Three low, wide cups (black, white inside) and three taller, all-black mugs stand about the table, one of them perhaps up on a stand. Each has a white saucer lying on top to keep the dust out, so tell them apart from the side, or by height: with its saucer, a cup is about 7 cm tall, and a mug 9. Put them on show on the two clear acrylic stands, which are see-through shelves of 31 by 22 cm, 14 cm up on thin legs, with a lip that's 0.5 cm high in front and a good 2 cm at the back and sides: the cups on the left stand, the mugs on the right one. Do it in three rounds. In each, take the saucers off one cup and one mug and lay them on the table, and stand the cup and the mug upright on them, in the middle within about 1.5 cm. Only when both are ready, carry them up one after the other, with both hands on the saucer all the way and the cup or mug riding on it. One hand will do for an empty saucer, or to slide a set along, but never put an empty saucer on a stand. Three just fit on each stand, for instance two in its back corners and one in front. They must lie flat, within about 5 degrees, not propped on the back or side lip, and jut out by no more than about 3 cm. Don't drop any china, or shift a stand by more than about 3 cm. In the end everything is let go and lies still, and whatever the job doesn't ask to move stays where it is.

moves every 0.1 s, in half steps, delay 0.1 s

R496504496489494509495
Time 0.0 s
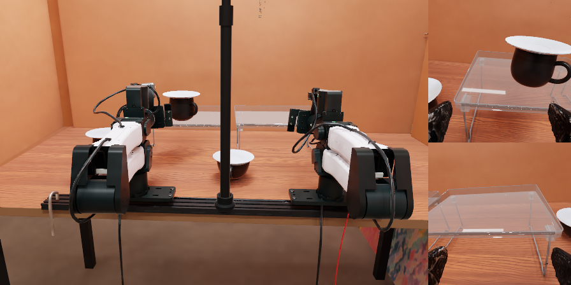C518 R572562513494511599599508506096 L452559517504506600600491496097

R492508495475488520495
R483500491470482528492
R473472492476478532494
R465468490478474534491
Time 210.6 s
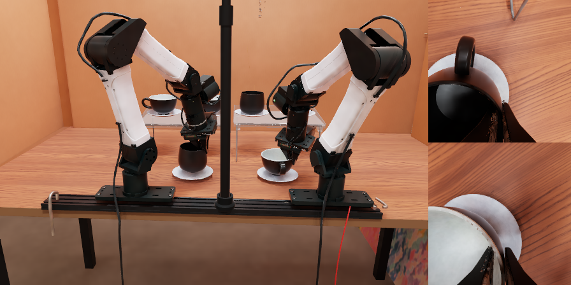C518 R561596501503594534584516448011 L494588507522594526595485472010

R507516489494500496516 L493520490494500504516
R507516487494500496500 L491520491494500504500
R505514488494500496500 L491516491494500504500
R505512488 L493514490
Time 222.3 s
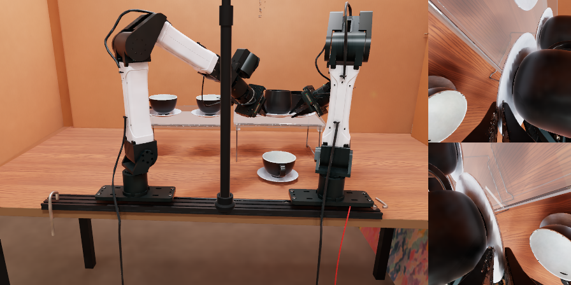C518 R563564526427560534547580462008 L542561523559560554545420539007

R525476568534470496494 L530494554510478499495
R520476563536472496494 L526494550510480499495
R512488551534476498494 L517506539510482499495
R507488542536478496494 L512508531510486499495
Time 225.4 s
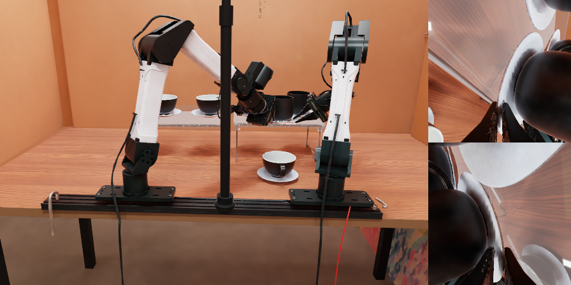C518 R569571540423558526554582479008 L549570534551559562536419547007

L500512500
L502512500
L502512500
L502512500
L500512500
R504498498500498500514 L498510496500502504514
R512494495500498500505 L495508492500502504505
R533472490502502502505 L482496477498502504506
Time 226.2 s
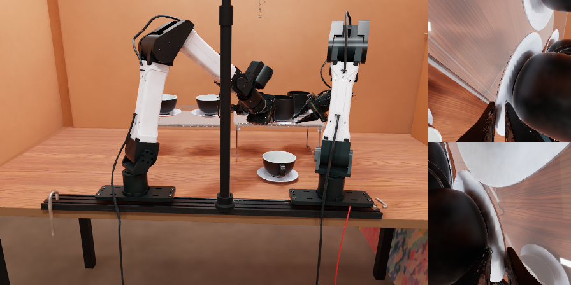C518 R569572540423559524556581480014 L549569534551559563536419546014

R557456484 L469486462
R577428487506508504500 L456454447
R590408490512512503500 L452420441
R571428477518518501500 L454416437507504491500
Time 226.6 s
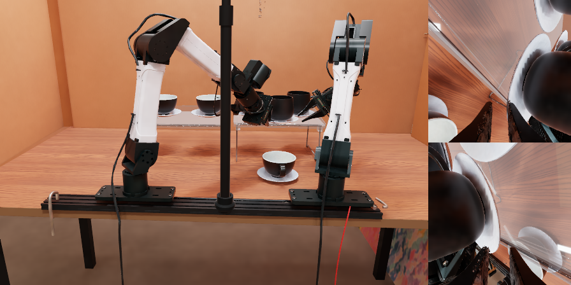C518 R574567534423562517557578474017 L544570530548565559541424550018

R549456461518524501500 L466420438511508485500
R524482440514526503500 L466458438509510487500
R510490435514526503500 L470488436507514491500
R500502436512524505500 L474508440508514493500
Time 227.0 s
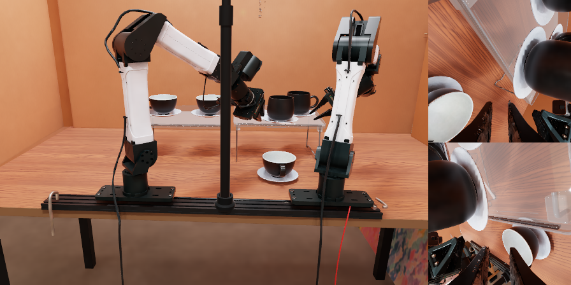C518 R581565527426563523557577472017 L537565520552564556543423548018

R496510438511524507500 L480510441509514491500
R494516440511524507505 L484510445511512489500
R492518444511524507505 L484512447509510489500
R490520447513522507500 L484516449509510491505
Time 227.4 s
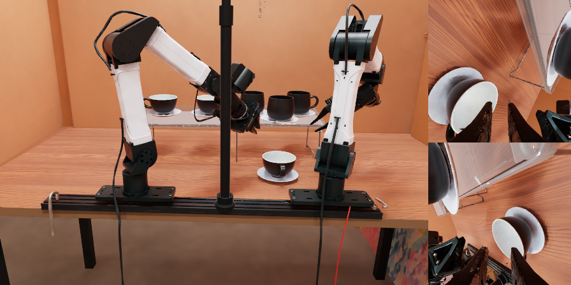C518 R579572515428564527556576468021 L534573511556565552546424545018

R490522449513522507500 L485518451509508491505
R489526451513520507500 L489520453509508489500
R489528455514520505500 L489522457509508489500
R487532457514520505500 L489526459507506491500
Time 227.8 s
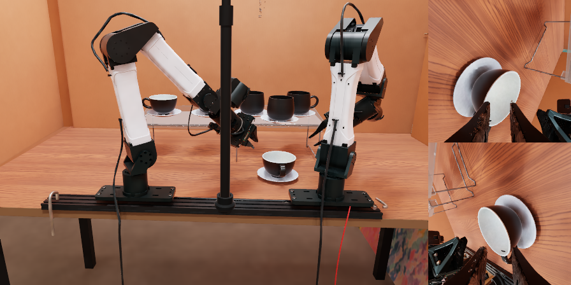C518 R576581505430564531554576465021 L532582504559564549548423542022

R487532459515520507500 L491530461508506493500
R485536463515520507500 L493536462508506493500
R486538465515520507500 L494548464506504496500
R493516480514518505500 L490532477
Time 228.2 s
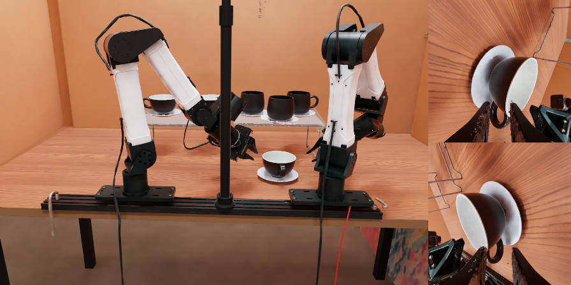C518 R573591496431564534553577464021 L531589497564562546549421538022

R493514488514518505500 L493526482506500498500
R496516494516518505500 L499516490508500493500
R489518491515518507500 L499524488506500496500
R494506496513516509500 L495516490
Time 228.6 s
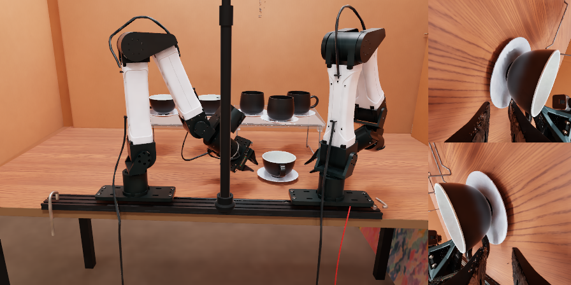C518 R571597492432564537553577464021 L531597494565562544550422537022

R494504502513516509500 L500508494506500496500
R494506506513518509500 L504500498506500494500
R490506507511518509500 L504504498506500494500
R490500507511518511500 L504502496506500496500
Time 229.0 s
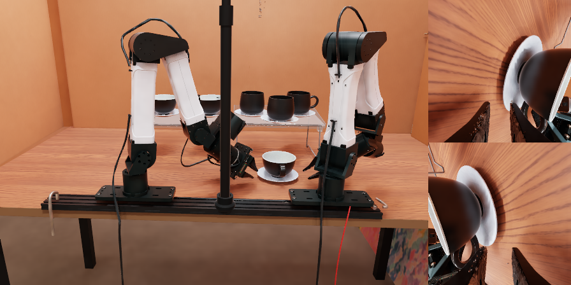C518 R570601490434564538554577465021 L531601493565563543551422536022

R493498509509520513500 L502502496506502496500
R493498509509520515500 L504498496506502494500
R491496509509520515500 L506498494506502494500
R491492511509520515500 L502498494506502496500
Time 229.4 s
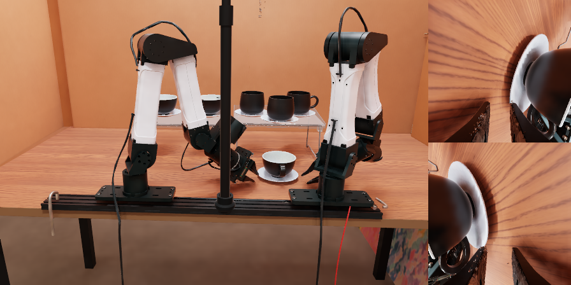C518 R569605489434564539554576465021 L532604493566563542551422536022

R495486512509520515500 L502492496506502496500
R497482514509520515500 L502486496506502496500
R497480514509518515500 L500484496506500496500
R499480514509518513500 L500484498506500494500
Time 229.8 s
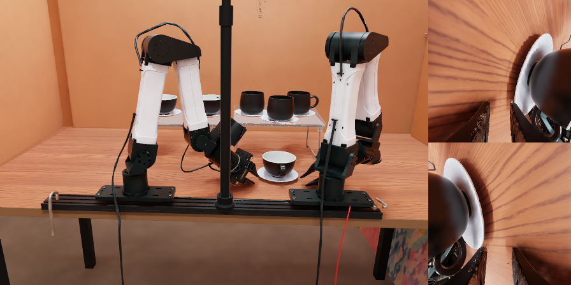C518 R568606489434564539554577464021 L532605493566563542552422536022

R499480516511518513500 L502484498506500494500
R499480516511518513500 L500484498506500496500
R499482516511516511500 L500486498506500496500
R501484514509512507500 L502484500504498496500
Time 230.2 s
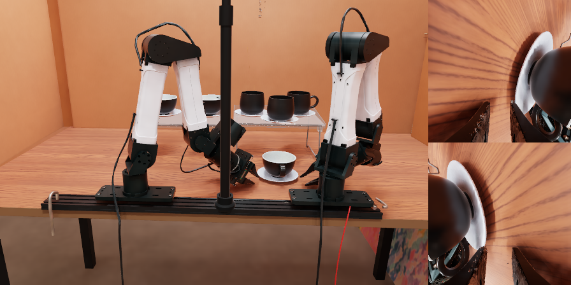C518 R567605489434562542549579463022 L532605492566562541552422535022

R501486512506506506500 L502486502504498496500
R501492508504504502500 L502486506504496496500
R502496504 L500490504
L502490504
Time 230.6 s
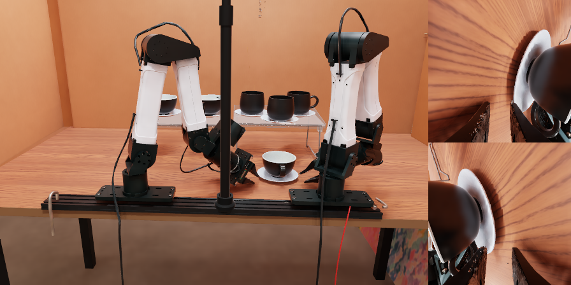C518 R568603491434558547546581463022 L532605492567561542551421534022

L502494502
L502496502
hold
hold
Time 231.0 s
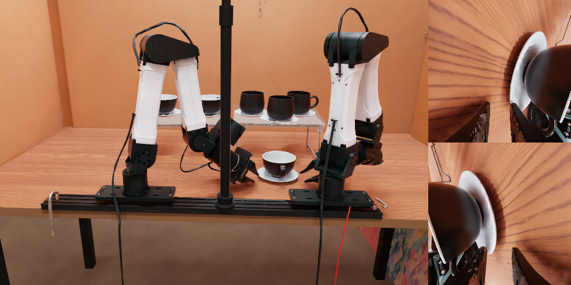C518 R568603491434558548545581463022 L532604492567560543551420533022

R494520504 L510508505
R491534511 L517516509
R484530503494498504500 L515522507
R472522498491498513500 L517528509
R472522498490498507500 L523520514
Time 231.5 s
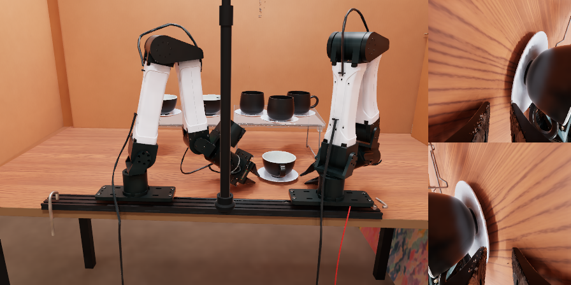C518 R568606494436557551547582467022 L533605492567560544550420533022

R470522496486498505500 L529514518
R469520492482498503500 L527514518
R477520490480500501500 L523512512
R481518489482500497500 L519512513496502504496
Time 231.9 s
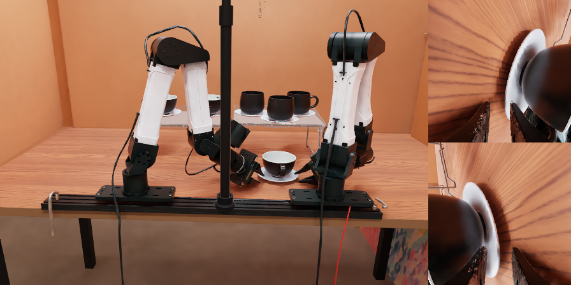C518 R565606497433553552544585470022 L537605494568558544548419533022

R483518491482500495500 L517512515496502504500
R483516493484500495500 L519512515
R485516493484502497493 L519512515496502504495
R487516493486502497493 L519512513496502504495
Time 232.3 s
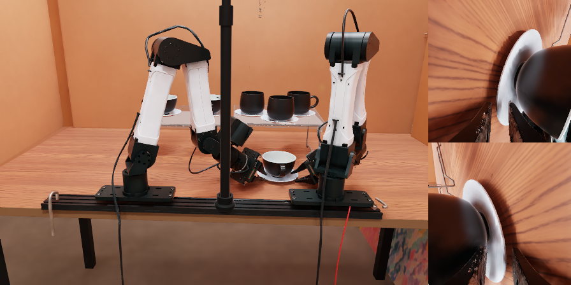C518 R562606498433555551545584469020 L539604495568558544548419533018

R491514493488502497500 L513512511
R496510494490500497500 L511514509
R497510492492500497500 L509514507
R498510494494498496500 L509514507
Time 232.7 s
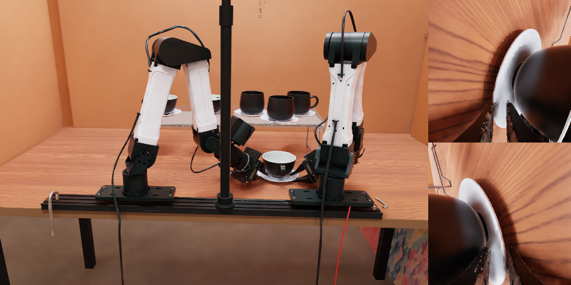C518 R561607498434556550545583466015 L540604496568559544548419533015

R498510494494498496500 L509514507
R498510494494498496500 L509514507
R498510494494498496500 L504510506
R500510494494500496500 L502506502
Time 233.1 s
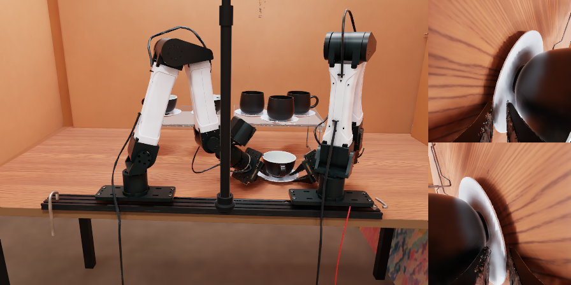C518 R561607497434556549545583465015 L541605497567560544549420534015

R502508496 L500504500
R502508496
R502508496
R502506496
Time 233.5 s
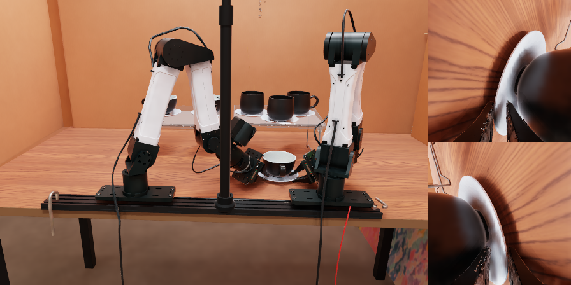C518 R560607497433557549544582465015 L541606497567560543550420534015

R502506496
R504508496
R504506496
R504506496
R504506496
R504506498
R504506498498500496486 L500500500500500500486
R504506496498500496486 L500500500500500500486
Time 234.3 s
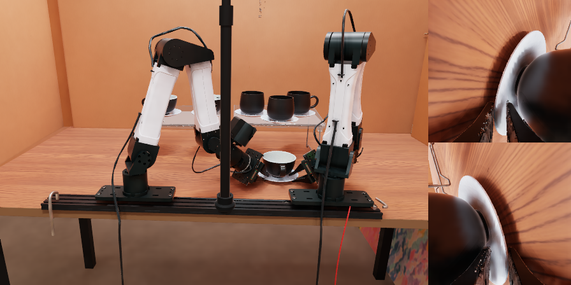C518 R561607497434557548545582464012 L541606497567560543550420534011

R500502498500500500493 L502500500500500500493
R500502500502498500493 L502500500500500500493
R500502498500498500493 L502500500500500500493
R496480498508498499493 L496478500508500499493
R492458501518498499493 L492456501516500499493
R478436504518498499493 L478432504516500499493
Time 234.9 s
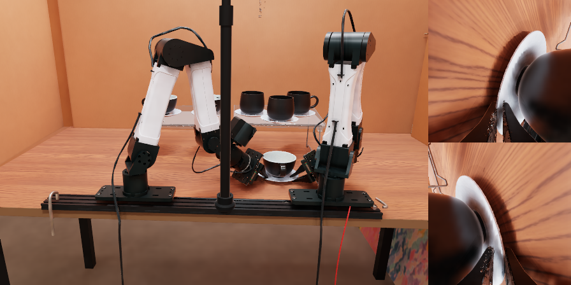C518 R561607497435559548546581463009 L541606496568561542550421534008

R464420508518496501493 L463414511518498501493
R455412511516496505493 L455406511518496501493
R453412513514496505493 L453406511518498499493
R451414511510496505493 L451408511518498497493
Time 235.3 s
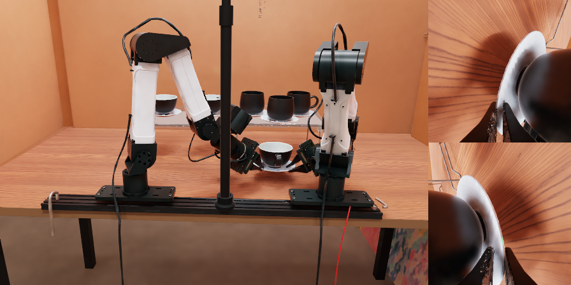C518 R556597495436559550547581465009 L536596495567562542551421534008

R451412513510496503493 L451408511518498497493
R451410513510496503493 L451406511518498495493
R449410512510496501493 L449406512518500495493
R447412510510498501493 L447410510518500493493
